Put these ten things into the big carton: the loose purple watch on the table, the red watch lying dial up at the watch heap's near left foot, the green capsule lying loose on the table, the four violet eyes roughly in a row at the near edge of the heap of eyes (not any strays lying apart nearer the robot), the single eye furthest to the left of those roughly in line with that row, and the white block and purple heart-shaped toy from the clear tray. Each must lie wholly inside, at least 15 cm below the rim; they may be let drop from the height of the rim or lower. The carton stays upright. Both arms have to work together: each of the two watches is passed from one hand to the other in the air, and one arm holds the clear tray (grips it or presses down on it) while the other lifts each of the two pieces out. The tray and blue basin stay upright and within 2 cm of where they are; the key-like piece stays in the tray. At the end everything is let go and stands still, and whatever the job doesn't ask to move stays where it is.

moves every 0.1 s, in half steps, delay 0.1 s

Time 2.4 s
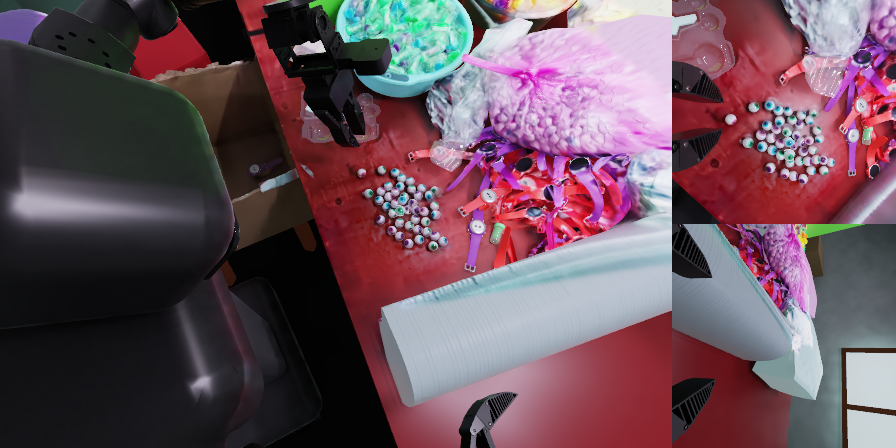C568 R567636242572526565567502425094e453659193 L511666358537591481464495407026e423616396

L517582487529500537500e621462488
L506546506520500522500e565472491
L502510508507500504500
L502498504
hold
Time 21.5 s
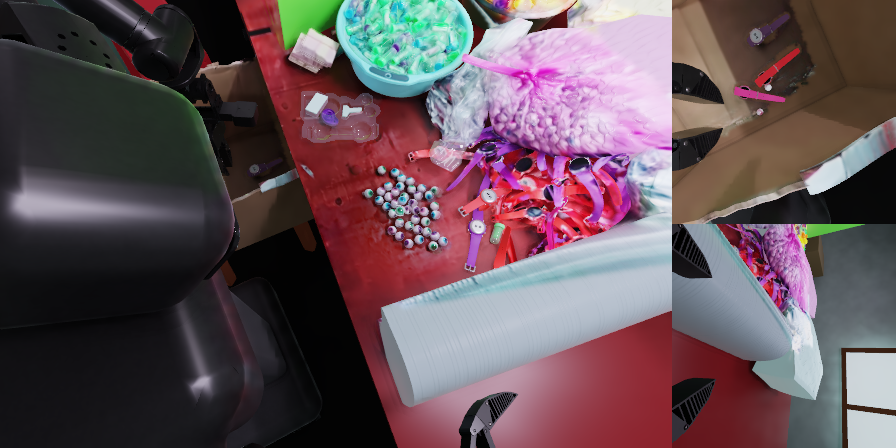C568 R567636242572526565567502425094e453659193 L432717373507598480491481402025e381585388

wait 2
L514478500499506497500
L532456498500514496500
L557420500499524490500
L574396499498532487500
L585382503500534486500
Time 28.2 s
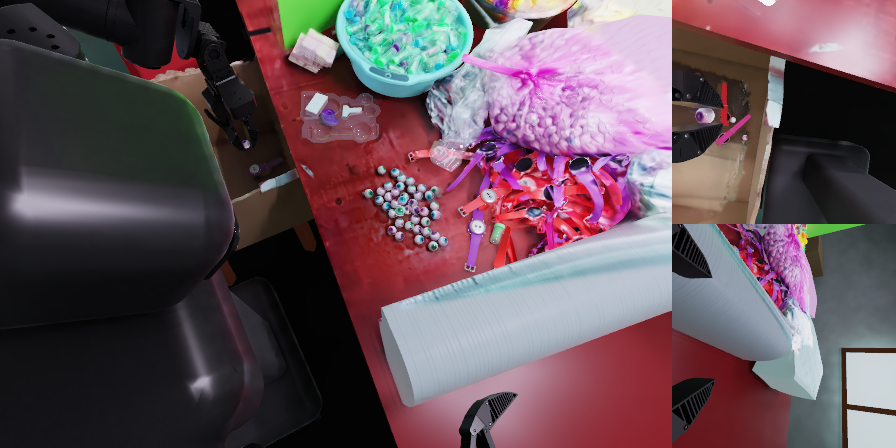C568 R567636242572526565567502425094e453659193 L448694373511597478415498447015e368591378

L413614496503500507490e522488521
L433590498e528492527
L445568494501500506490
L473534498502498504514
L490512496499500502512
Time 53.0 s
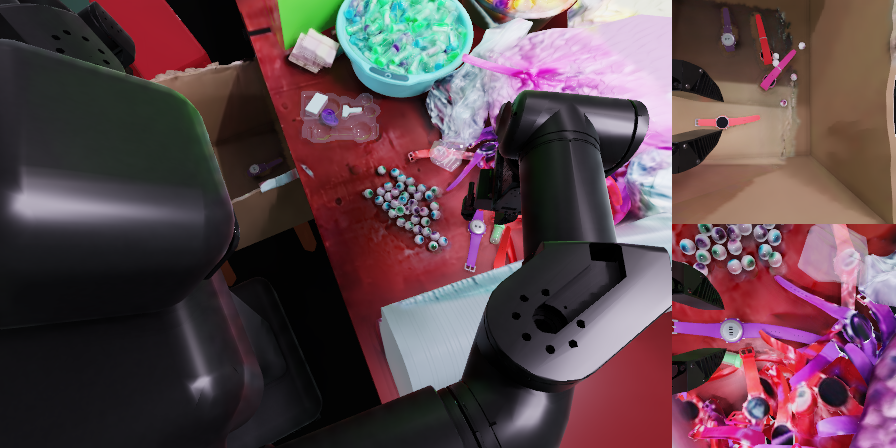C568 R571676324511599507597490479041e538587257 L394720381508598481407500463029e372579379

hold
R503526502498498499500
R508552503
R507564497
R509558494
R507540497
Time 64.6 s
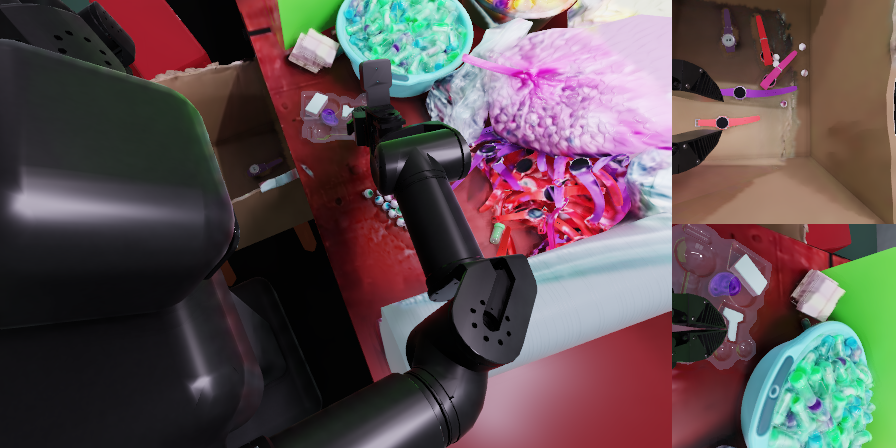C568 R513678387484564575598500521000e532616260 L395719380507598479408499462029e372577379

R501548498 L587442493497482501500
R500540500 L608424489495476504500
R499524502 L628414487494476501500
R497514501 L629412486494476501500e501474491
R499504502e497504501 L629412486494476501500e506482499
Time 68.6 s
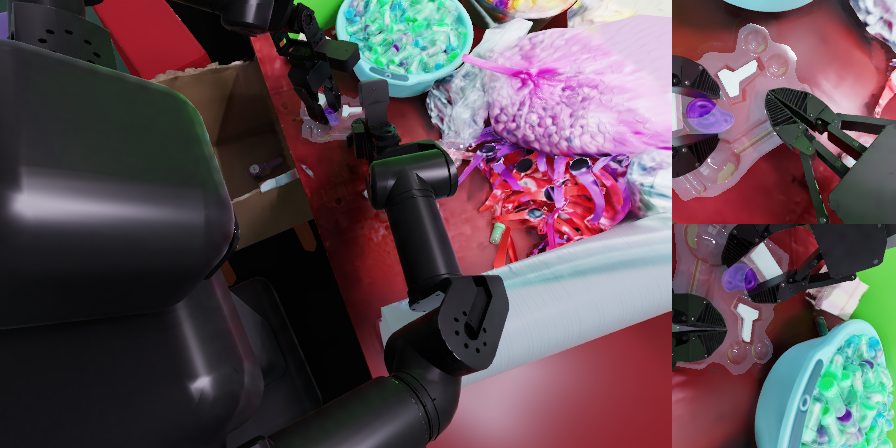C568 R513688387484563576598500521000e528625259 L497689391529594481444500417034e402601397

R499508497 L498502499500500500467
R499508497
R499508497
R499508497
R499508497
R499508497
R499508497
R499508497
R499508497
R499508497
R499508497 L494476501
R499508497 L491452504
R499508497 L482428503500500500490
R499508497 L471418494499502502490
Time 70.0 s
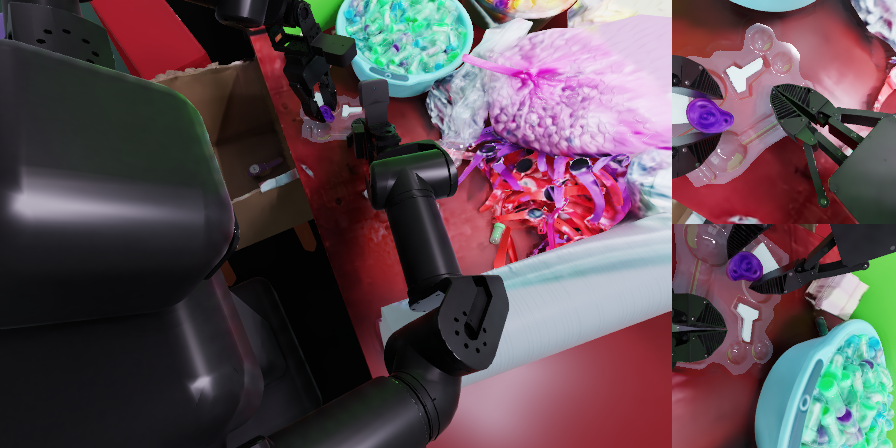C568 R513688387484563576598500521000e528625259 L494684390527594480445498417034e400598396

R499508497 L435440469497504508490
R499508497 L407464445495504511490
R499508497 L387486435492504516490
R499508497 L385498438492504516490
R499508497 L383520446493496515490
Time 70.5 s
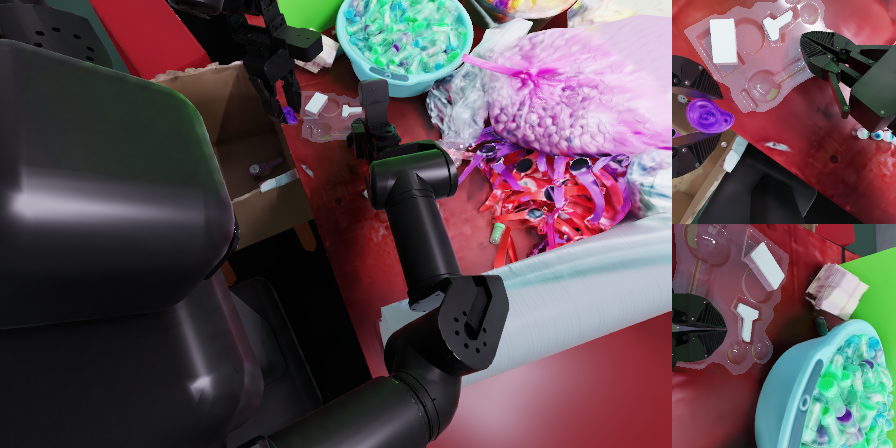C568 R513688387484563576598500521000e528625259 L469675378515595473443486419034e385585390

R499508497 L382538455497486512490e447428453
R499508497 L382558469500476512490e457432455
R499508497 L382570478500472512490
R499508497 L385578481500472512490
R499508497 L388582483500472512490
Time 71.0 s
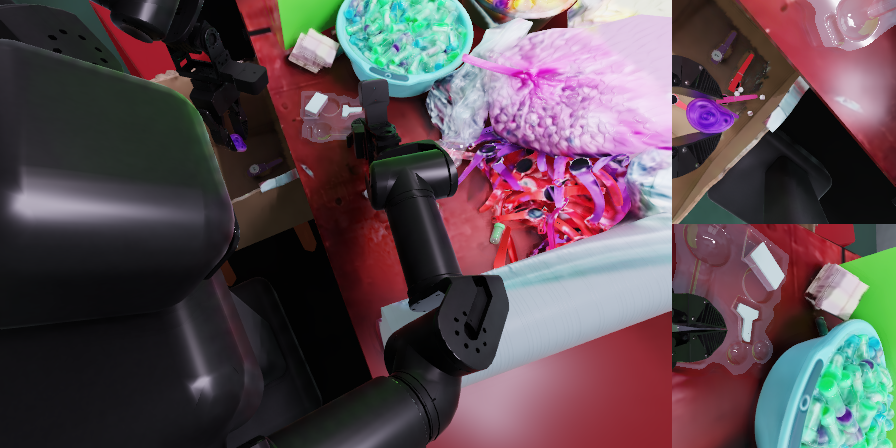C568 R513688387484563576598500521000e528625259 L440690370511596476462481409034e375573380

R499508497 L391584486501470510490
R499508497 L389586490501470510490
R499508497 L389584490501472510490
R499508497 L393580490503472511490
R499508497 L418562492502478508490e509516515
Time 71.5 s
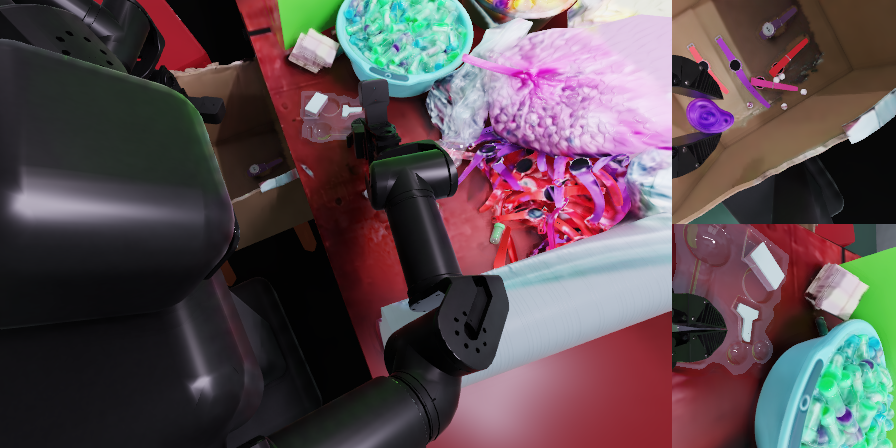C568 R513688387484563576598500521000e528625259 L416709368509597479486481403034e372572378

R499508497 L440546494500486504490e511516516
R499508497 L472524499501494503514
R499508497 L492510502502498501507
R499508497 L508502503501500498505
R499508497 L508500503
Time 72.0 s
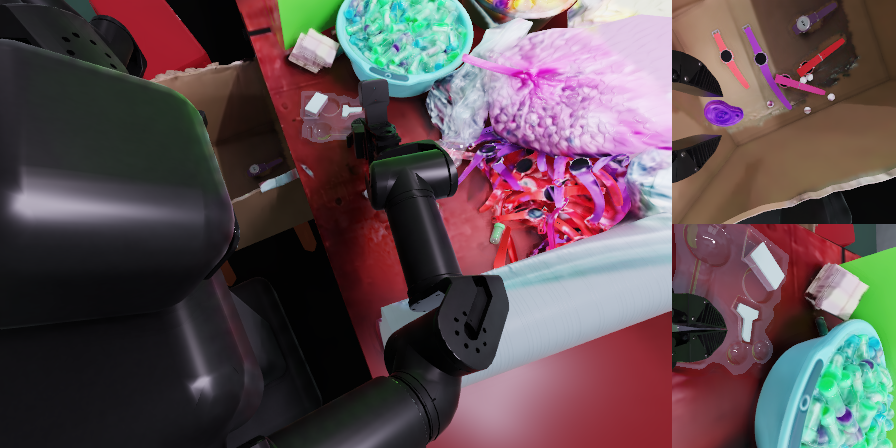C568 R513688387484563576598500521000e528625259 L405717366507598481496481402040e374575380

R499508497 L509500505
R499508497 L509500505
R499508497 L509500505
R499508497 L505500503
R499506497
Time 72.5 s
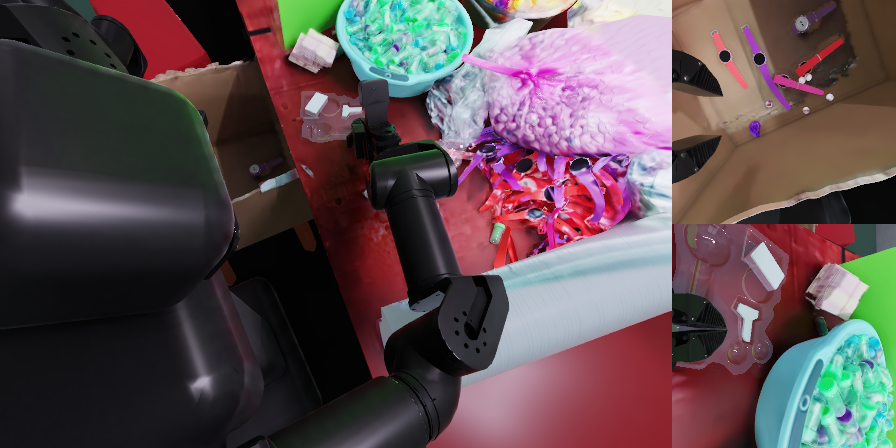C568 R513688387484563576598500521000e528625259 L406717367508598481496481402040e373575380

R499506497
R499508497
R499508497
R499506497
R499506497
R499508497
R499508497 L522484502497498501500
R499506497 L542468505
R499506497 L577440508497494498500
R499508497 L598422509496492500500
R499508497 L615412515497492498500
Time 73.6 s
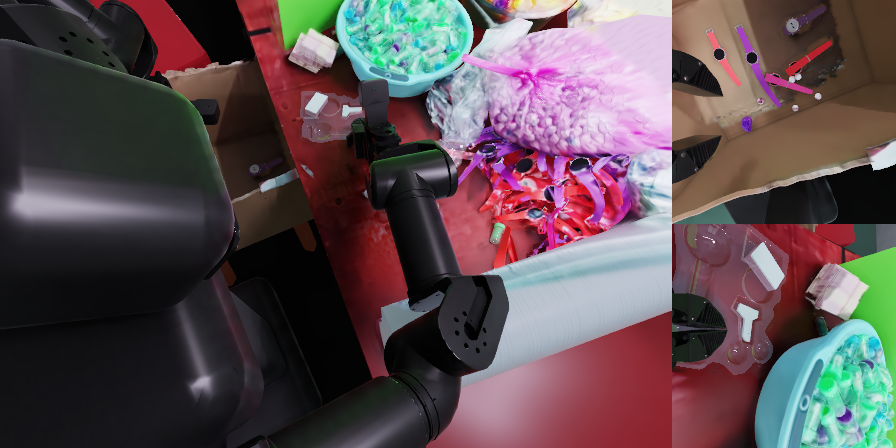C568 R513688387484563576598500521000e528625259 L418707368507597477501477403040e374574380

R499508497 L620410515497492498500
R499506497 L619410517497492498500
R499506497 L622410516495494497500e534518533
R499508497 L621414528497492498500e549526542
R499508497 L620420534497490498500
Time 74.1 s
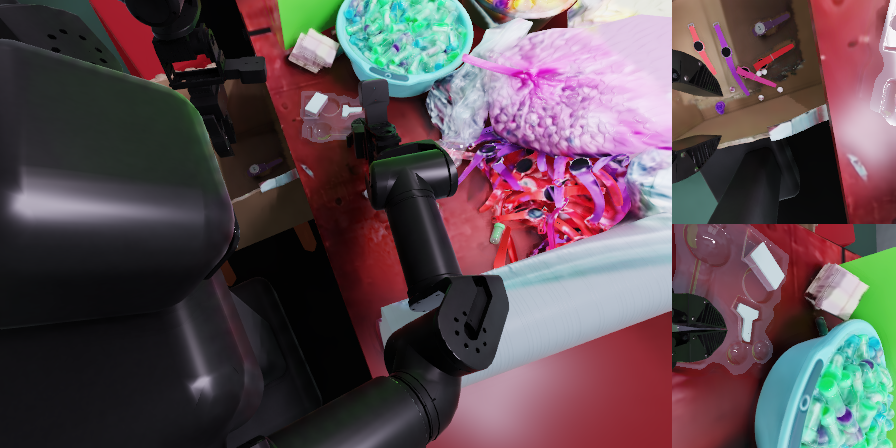C568 R513688387484563576598500521000e528625259 L445686370510596473509472404040e378577384

R499506497 L608440541501478503500
R499506497 L597456548506468506500
R499508497 L581474548507454511500
R499508497 L571484549512442515500
R499506497 L562496552513438517500
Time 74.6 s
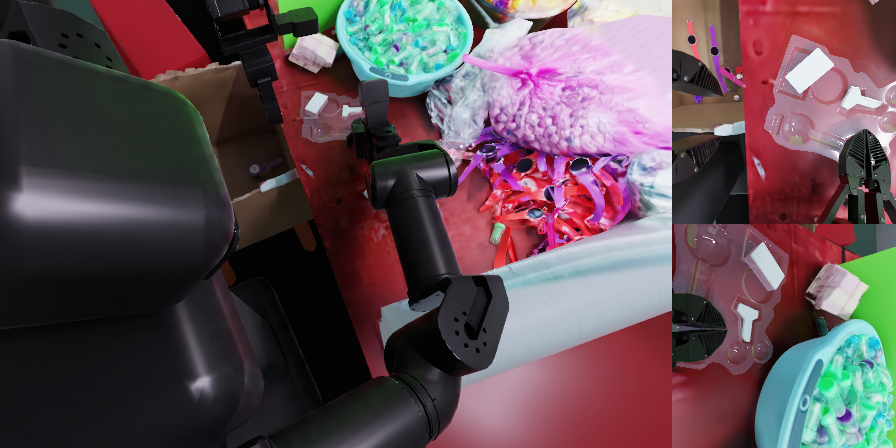C568 R513688387484563576598500521000e528625259 L470673381512597481538478410040e392589394

R499506497 L560500551511440516500
R499508497 L562504555511440516500
R499508497 L564504556514440516500
R499506497 L554502545511452512500
R499506497 L544500532506464509500
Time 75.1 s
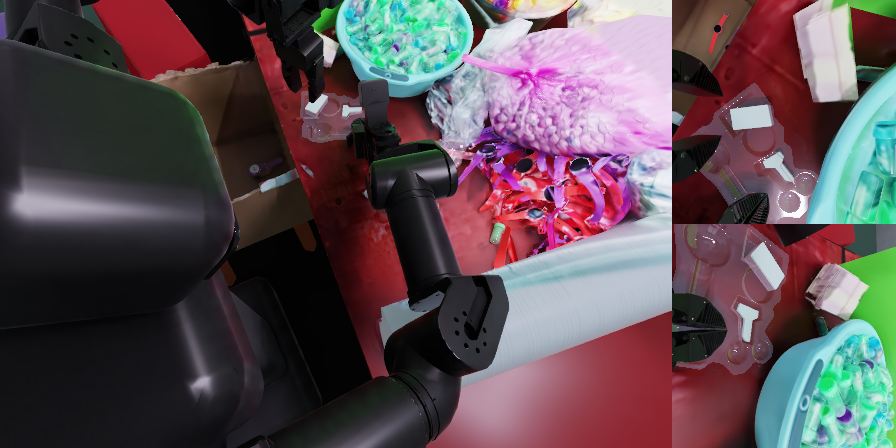C568 R513688387484563576598500521000e528625259 L485674396503600498581496442040e401601397

R499508497 L522500518502480504500
R499508497 L508500503
R499506497
R499506497
R499508497
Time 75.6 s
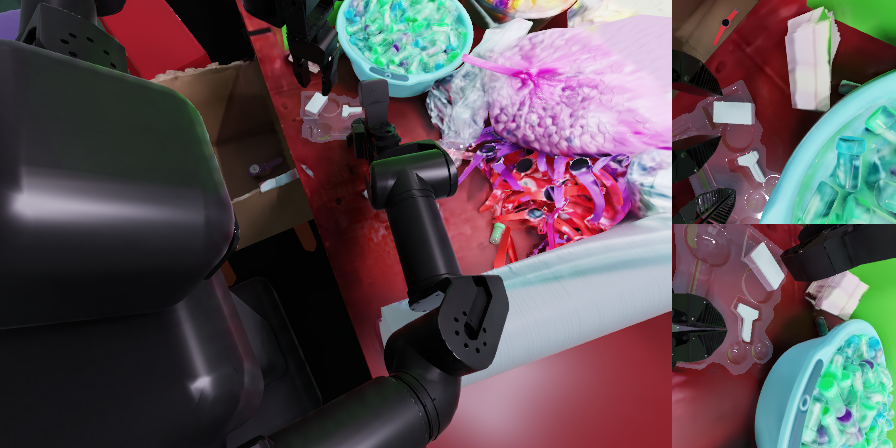C568 R513688387484563576598500521000e528625259 L489674399500600500588500452040e406606397

R499508497
R499506497
R499506497
R499508497
R499508497
R499506497
R499506497
R499508497
R499508497 L501526503502502501500
R499506497 L500552507
R499506497 L499564502
R499508497 L497558501
R499508497 L497542498
R499506497 L497528498
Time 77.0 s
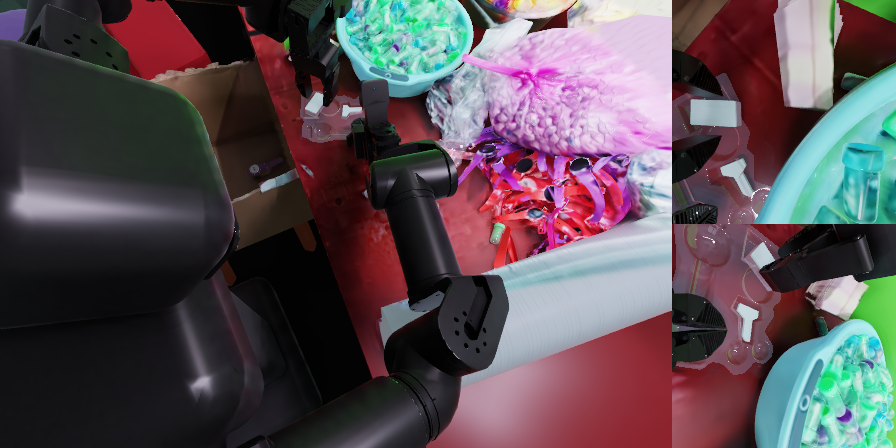C568 R513688387484563576598500521000e528625259 L490686400500600501588500452040e407609397

R499506497 L498514499499502502460
R499508497 L498508499499502502460
R499508497 L500504500500502500468
R499506497 L500504500500500500473
R499506497 L500502500500500500473
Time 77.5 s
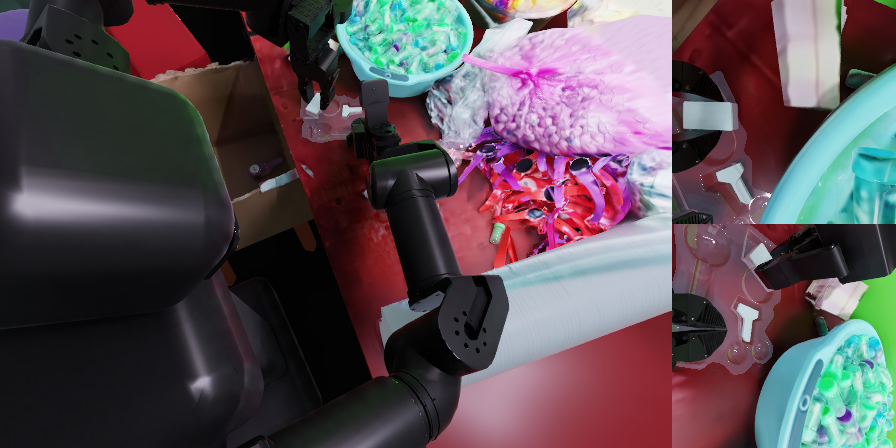C568 R513688387484563576598500521000e528625259 L490687400500600500587500451028e407609397

R499508497 L500502500500500500473
R499508497
R499506497
R499506497
R499508497
R499508497
R499506497
R499506497
R499508497
R499508497
R499506497 L500476500
R499506497 L500450500
R499508497 L491430492499510497490
R499508497 L481424481497520493490
R499506497 L459450460491540488490
R499506497 L445474445487556483490
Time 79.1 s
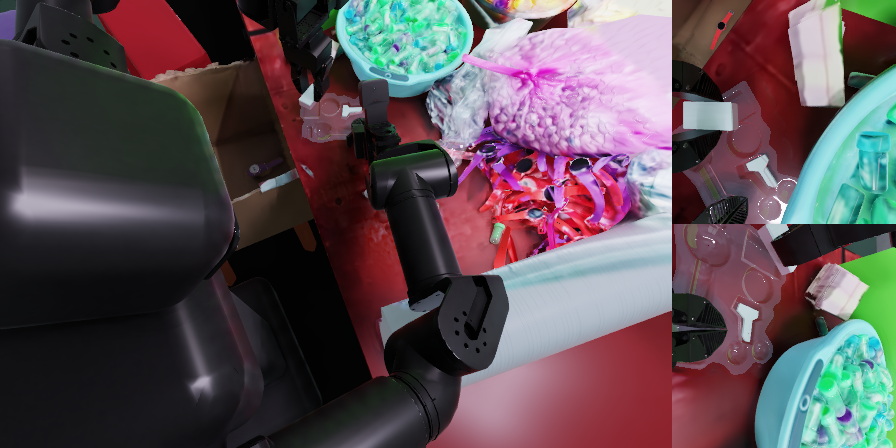C568 R513688387484563576598500521000e528625259 L486674395505600495578493438028e402601396

R499508497 L428492441488562485490
R499508497 L426496438487562487490
R499506497 L424504441487560487490
R499506497 L425508446488560485490
R499508497 L416516453490552489490
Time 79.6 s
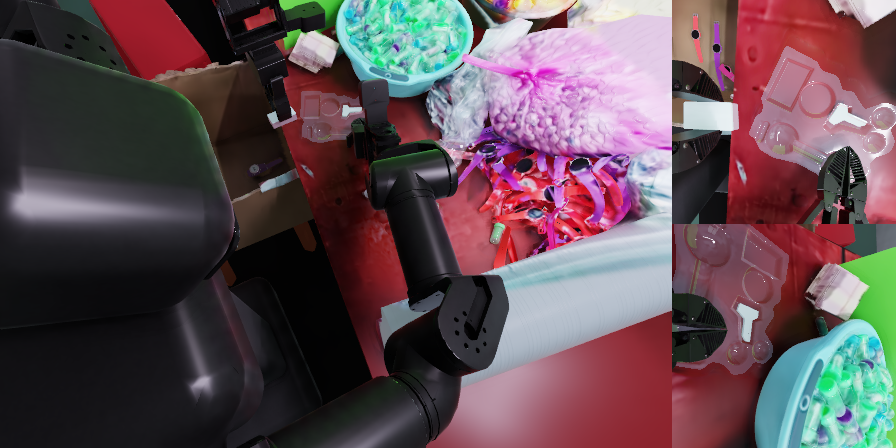C568 R513688387484563576598500521000e528625259 L470674381512597479538476410028e392588393

R499508497 L411526454494544491490
R499500497 L394548458499524497490
R499492497 L387566463503506502490e446430450
R504474493500502500500 L378580469504500505490e461440457
R508456491503504499500 L375586474503500507490
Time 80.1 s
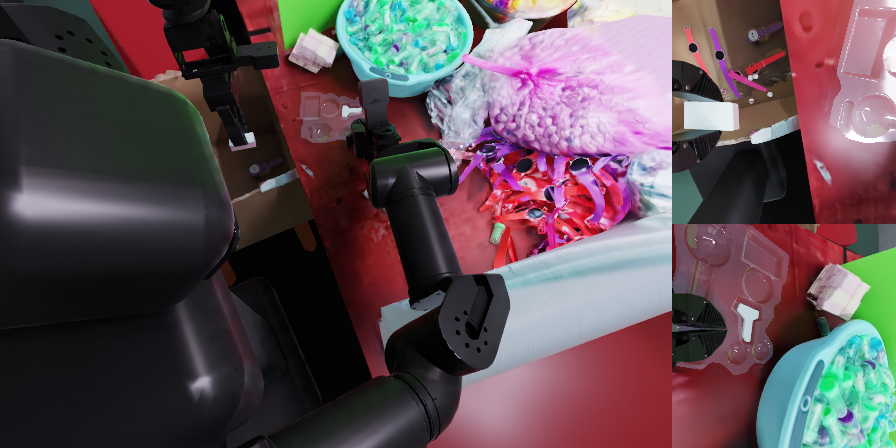C568 R513687386484565574598500520000e530624257 L443689372511597477513475404028e379575384

R530438462503518499500 L377588475501498506490
R546430437503530499500 L378588476502498504490
R558424414504536500500 L380586477502498504490
R555420407504540500500 L381584480501498506490
R560416403506542499500e509532409 L406566484501498506490
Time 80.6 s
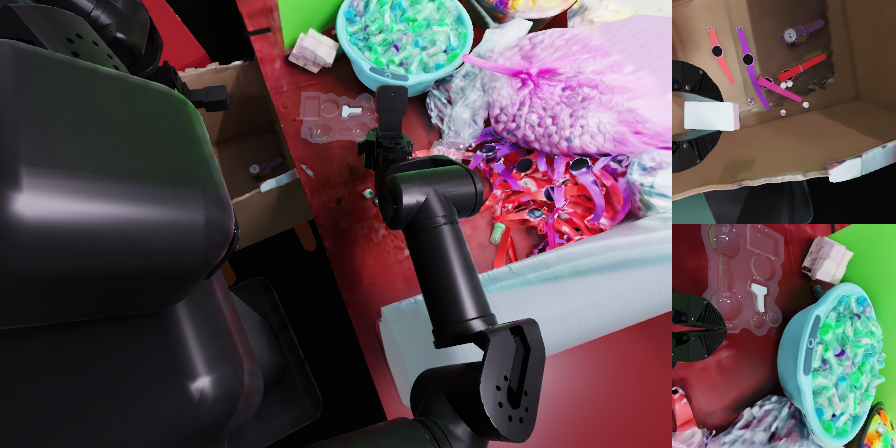C568 R527673368506565576600500492000e536625241 L415711368509598480513479403028e376572381

R558416402506540499500e501534416 L429548489
R559418400506540501500 L467524496502498501514
R565418404506542501500 L485508498502500501512
R566420402506542499500 L503500499500500500511e509498505
R566420402506542499500 L503500499500500500505e509498505
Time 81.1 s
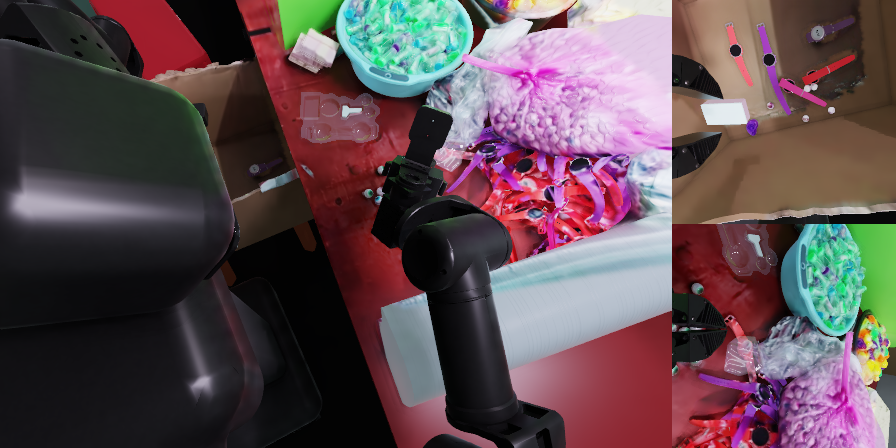C568 R543656342535564569589500455000e537629221 L405717367508598481515480403038e376574382

R566422397506544499500e494504445 L503500502
R567426396504544498500e493500446 L503500502
R568438394507534497500
R573444390509526494500
R574458384511516490500
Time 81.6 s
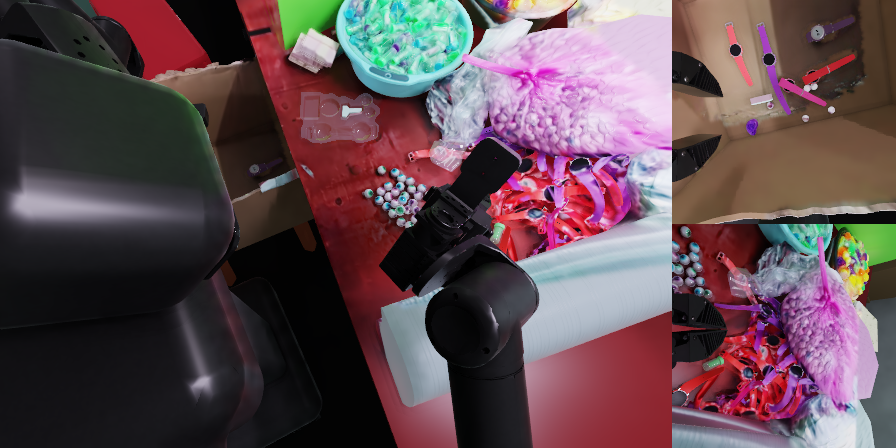C568 R561641314557561555570500428000e534626201 L406717367508598481514480403039e377574382

R572466384512508489500
R575474379510506487500
R573476378511506486500
R573478378511508486500
R571482377508506486500e419362391
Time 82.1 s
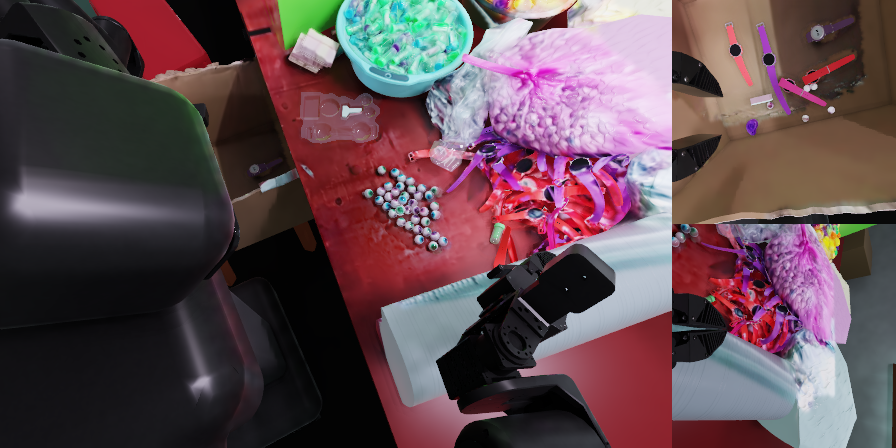C568 R578635288564550558566501425000e523611172 L406717367508598481514480403039e377574382

R569484381507506488500e431304429
R566488386507506488500
R553496406504506490500
R539504425500504496500
R521494466
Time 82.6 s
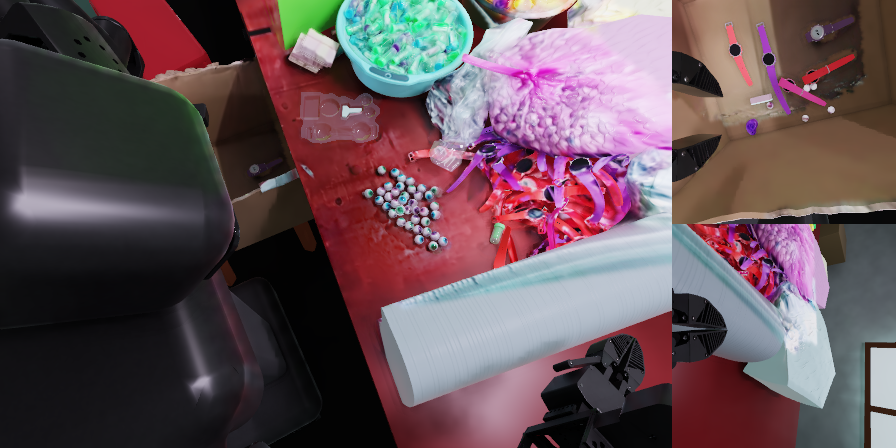C568 R594633260571539559564501423000e509574158 L406717367508598481514480403039e377574383

R512492489
R501492503
R501492503
R501490503
R501490506
R500492504
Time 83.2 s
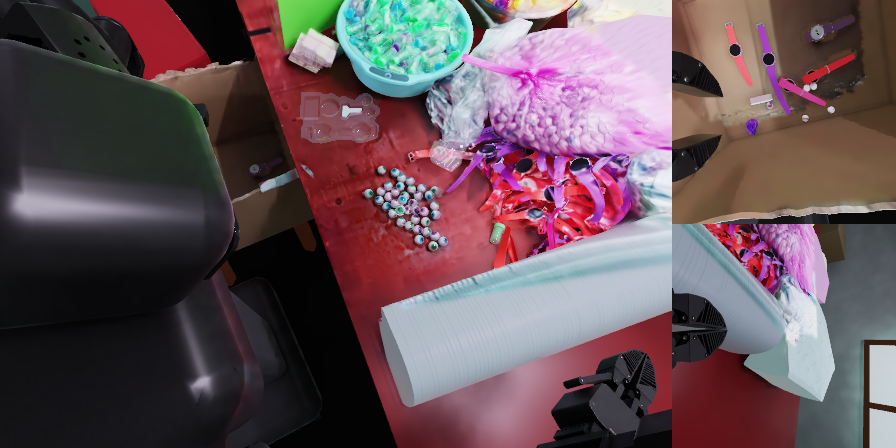C568 R595632258571539558563500422000e508572158 L406717367508598481514480403039e377574383

R499496502
hold
hold
hold
L521482504
L543464506498500499500
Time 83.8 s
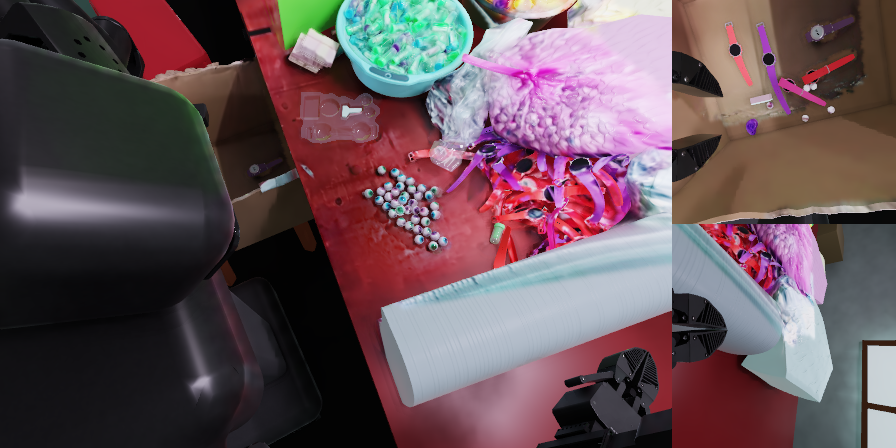C568 R595632258571538559563500423000e508572158 L406716367508598481515480403039e377574382

L580438512497500498500
L605420513495500497500
L623408518497502493500
L624406520499502494500
L623406522499502494500
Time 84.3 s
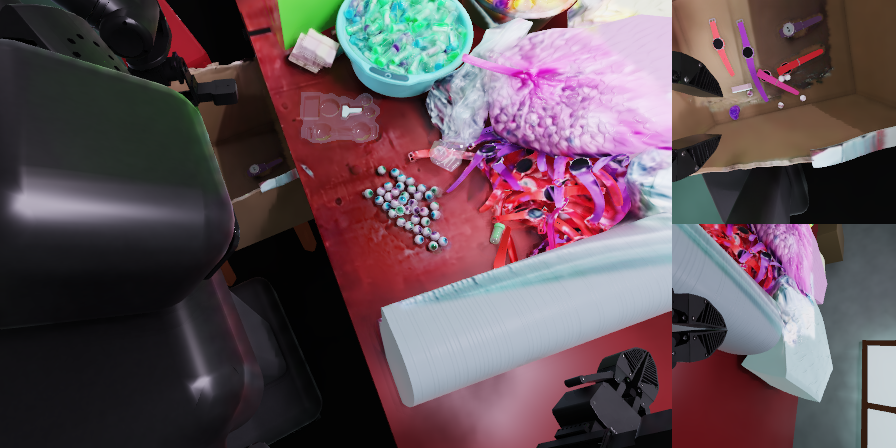C568 R595632258571538559563500423000e508572158 L428699368508597476516475405039e378570382

L626406521497504493500
L629412516499502494500e544530539
L635418511499500494500e559546549
L635436492494490494500
L641450481491478492500
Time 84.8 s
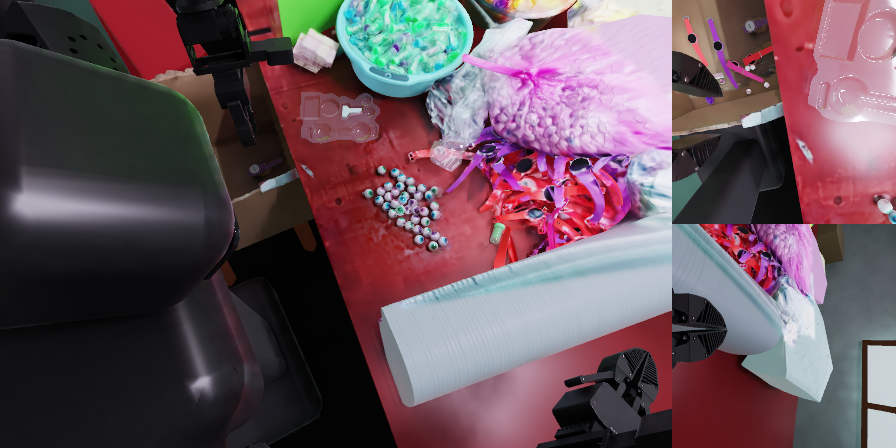C568 R595632258571538559563500423000e508572158 L463676369513595472517470406039e388581390

L638468463487470494500
L639480454485468493500
L638490444484466492494
L637492442485466493494
L636492441485466493493
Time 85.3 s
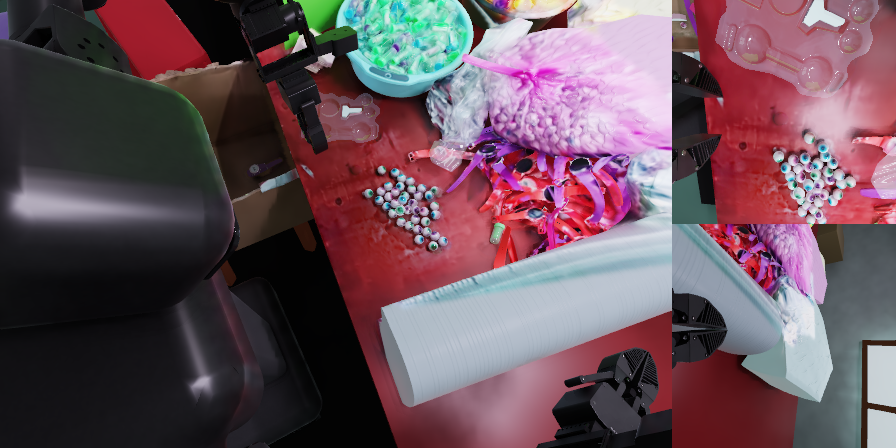C568 R595632258571538559563500423000e508572158 L498671357527591467542458419035e405608395

L635490438486466492495e580614477
L634490439486466492495e587608467
L636490436484466492500
L636492441485466493495
L636492436485468493500
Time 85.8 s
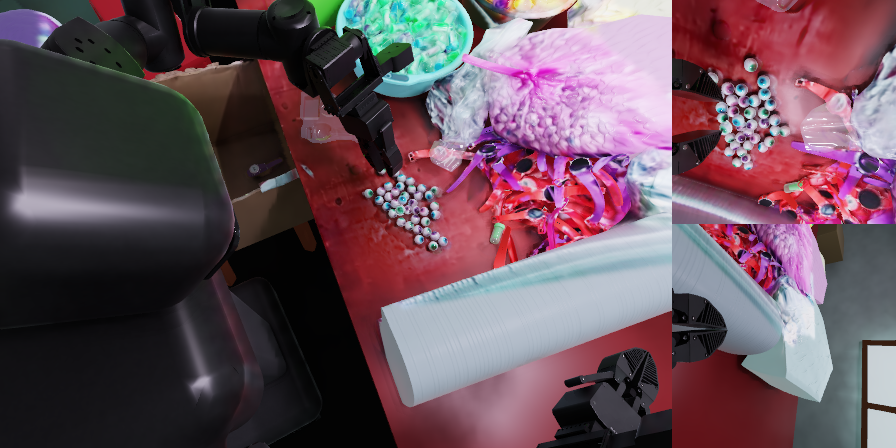C568 R595632258571538559563500423000e508572158 L533668342543584467561446442029e427632387

L635496438487468494495
L637498439487466494500
L628522441490476496500
L622542444495488497500
L591550463
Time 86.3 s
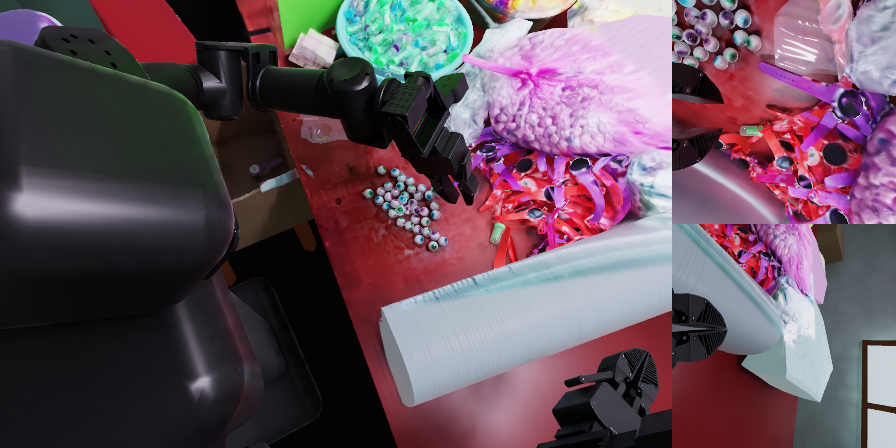C568 R595632258571538559563500423000e508572158 L566672327554579471569438463025e451643372

L565544475
L530526493
L510510499
L502502504
hold
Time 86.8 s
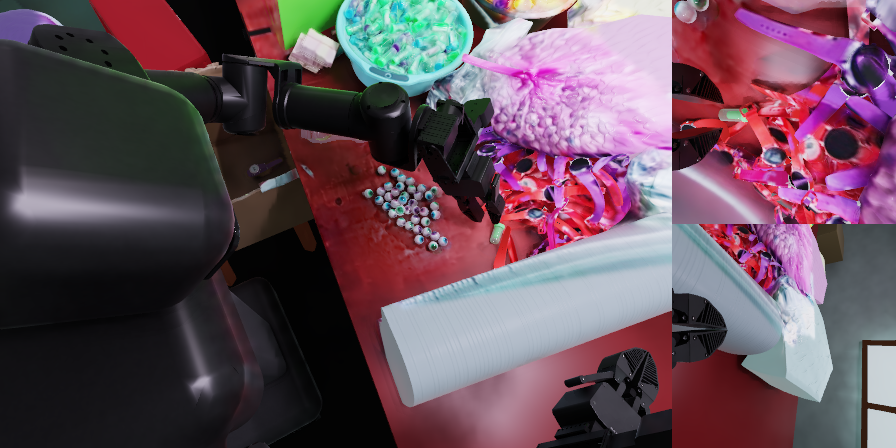C568 R595632258571538559563500423000e508572158 L574677324554579471570438464025e460643365

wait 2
L511518493
L522534483502498501500
L524540477
L525536483
L519526493
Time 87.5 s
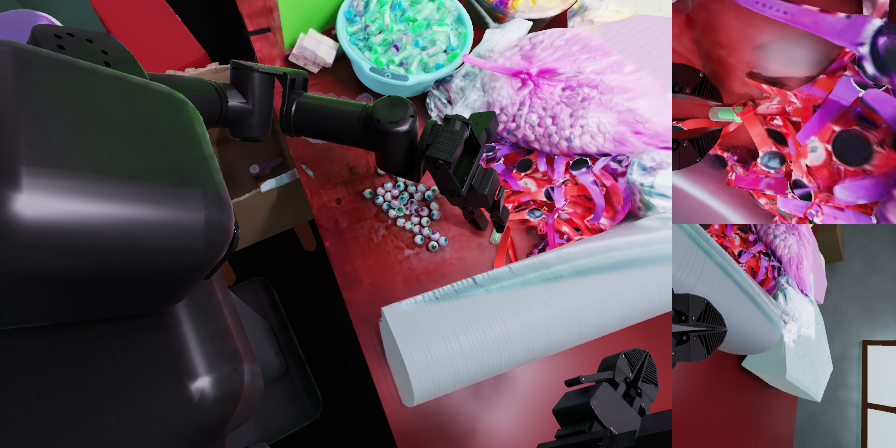C568 R595632258571538559563500423000e508572158 L579684320555579472570439464025e463643362

L509516496
L507510497
L508512495
L506510494
L505506496e506490506
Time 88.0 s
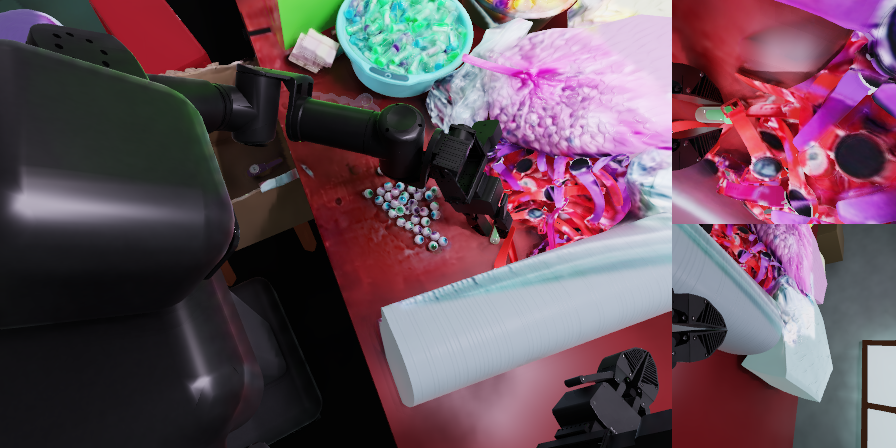C568 R595632258571538559563500423000e508572158 L581687320554579472570439464025e465643360

L504504498e505488510
L502504504
L502506504
L501504503
hold
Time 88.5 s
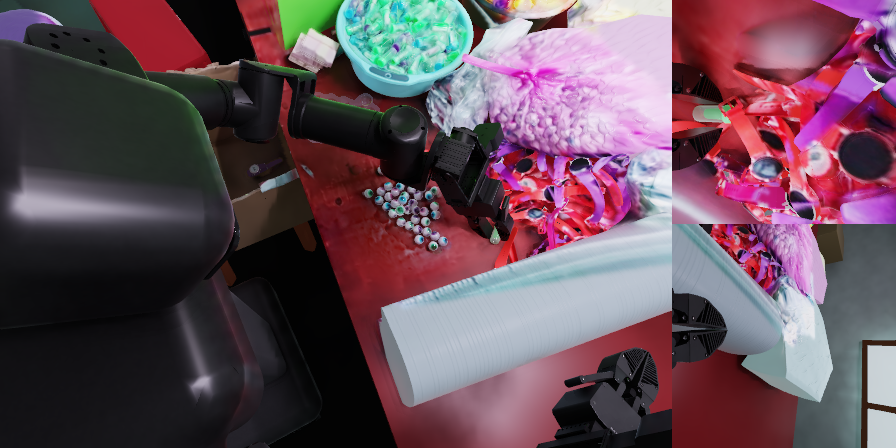C568 R595632258571538559563500423000e508572158 L582688319555579472570439463025e466641361

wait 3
L500500500
L500500500498498499476
L498502499498498499476
L498500499500500500483
L501500503500500500484e501494506
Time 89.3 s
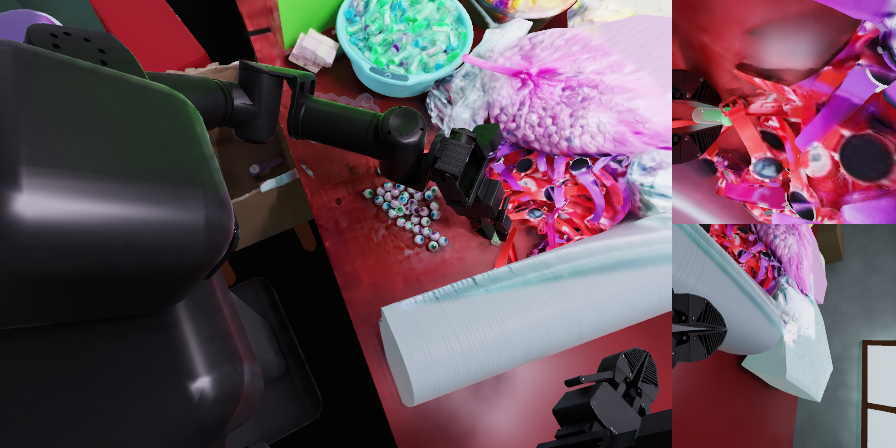C568 R595632258571538559563500423000e508572158 L582688319555579472570438464017e466642361

L501500503500500500484
L501500503500500500484
hold
hold
L496498495
L490496489
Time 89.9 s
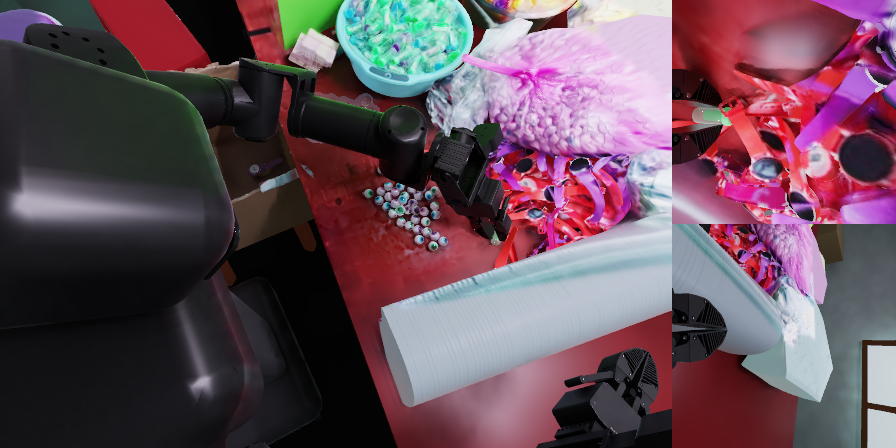C568 R595632258571538559563500423000e508572158 L582688319555579472570439464017e465641362

L484486488
L477478491
L467456501
L455438505
L440420517503508499490
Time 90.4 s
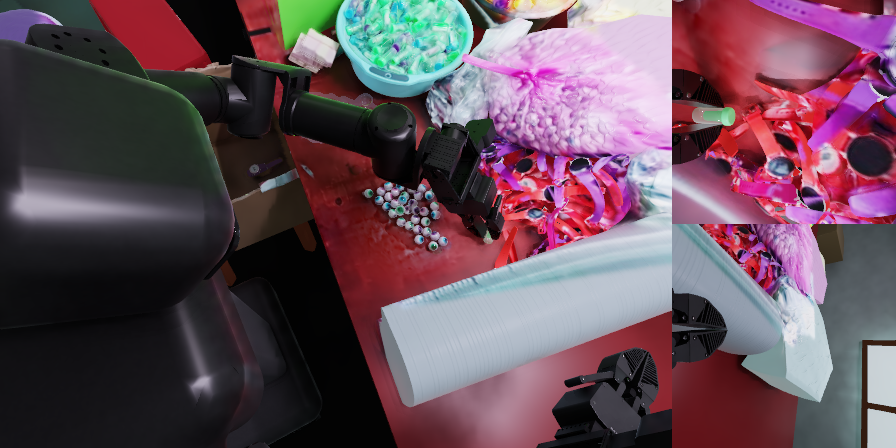C568 R595632258571538559563500423000e508572158 L574681319554580473571439464017e460641367

L429412527504518500490
L409432545509524501490
L391456555511528502490
L376486560510530504490
L373498560511530502490
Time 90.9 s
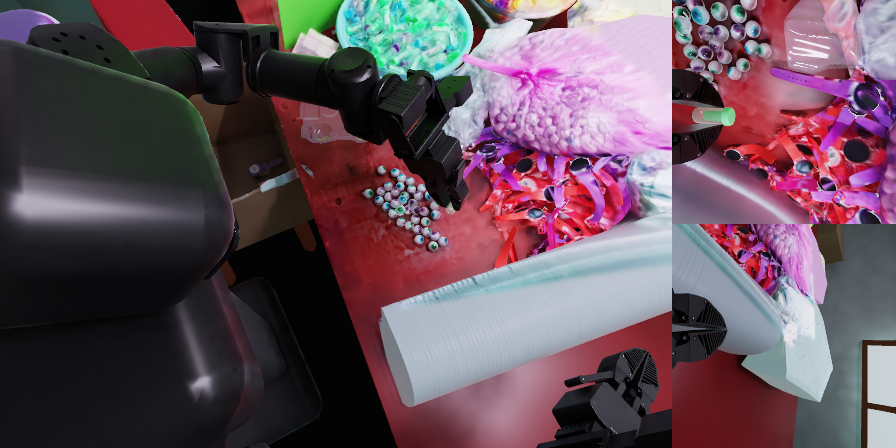C568 R595632258571538559563500423000e508572158 L549668330545583468563445445017e444635381

L372504562512528503490
L372504559511530505490
L373504560511530505490
L373504560511528505490
L372504559510528506490
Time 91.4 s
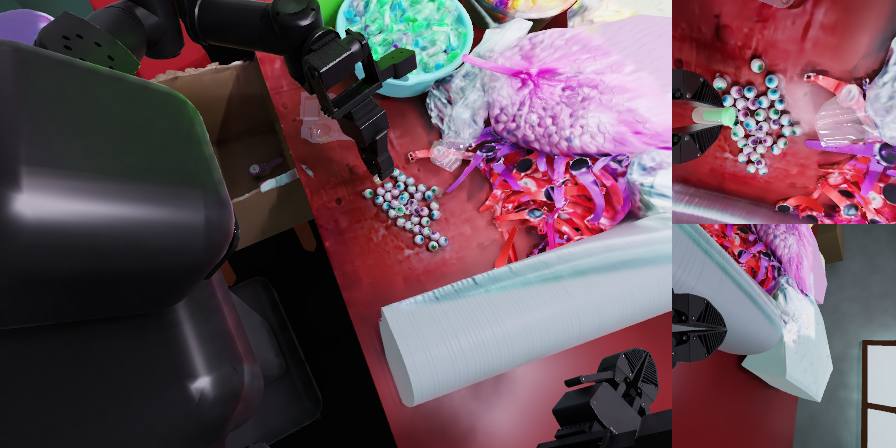C568 R595632258571538559563500423000e508572158 L517670346533588467548454425017e419620394

L372506559510528506490
L372506562511528505490
L372506562511530505490
L370508561510530506490
L369512560510528506490
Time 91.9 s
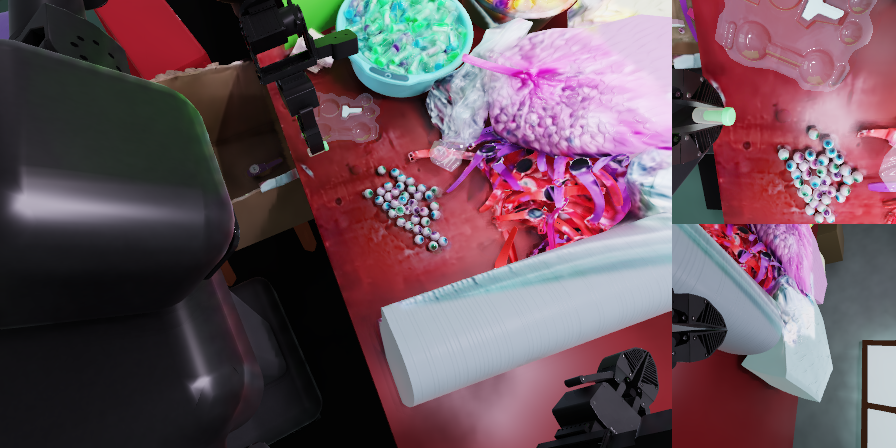C568 R595632258571538559563500423000e508572158 L484672362521592468528463411017e399597395

L370530554512528507490
L370548542511526509490
L380570522509516508490e463416468
L390586514507504504490e473430471
L392606496503502507490
